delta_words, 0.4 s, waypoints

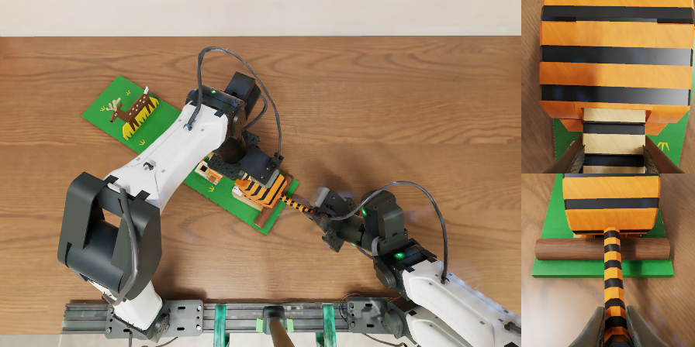R 114 711 154, -68 58 44, 54 -2 84, 14. L -38 680 246, 16 99 -6, -50 3 -86, 31. Camera 784, 0 95 33, 100 0 0

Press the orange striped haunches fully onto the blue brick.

R right 6 down 30 near 9 tipnear 2 tipright 2 close 6 L right 16 down 13 near 22 tipnear 5 cw 1 tipright 2 close 31
